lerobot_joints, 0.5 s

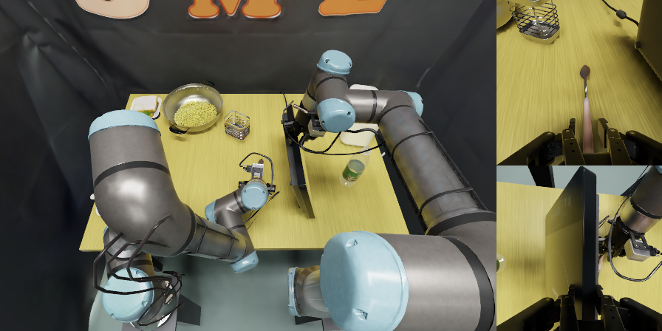R joints 87 -96 107 -101 -82 -5, 448 -158 260, 0 15 -99, -3 99 15, 30. L joints 20 -69 137 -176 -60 -237, 417 -37 29, 57 -8 -82, -13 -99 0, 36. Camera -91 11 956, 54 -1 -84, -1 -100 1
{"right_j1.pos": 86.9, "right_j2.pos": -95.6, "right_j3.pos": 107.3, "right_j4.pos": -101.3, "right_j5.pos": -81.9, "right_j6.pos": -4.5, "right_grip.pos": 35, "left_j1.pos": 20.4, "left_j2.pos": -69.4, "left_j3.pos": 136.8, "left_j4.pos": -175.6, "left_j5.pos": -59.6, "left_j6.pos": -236.7, "left_grip.pos": 41}

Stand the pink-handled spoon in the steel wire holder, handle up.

{"right_j1.pos": 86.9, "right_j2.pos": -95.6, "right_j3.pos": 107.3, "right_j4.pos": -101.3, "right_j5.pos": -81.9, "right_j6.pos": -4.5, "right_grip.pos": 0, "left_j1.pos": 20.5, "left_j2.pos": -68.1, "left_j3.pos": 136.8, "left_j4.pos": -177.2, "left_j5.pos": -59.7, "left_j6.pos": -236.3, "left_grip.pos": 0}
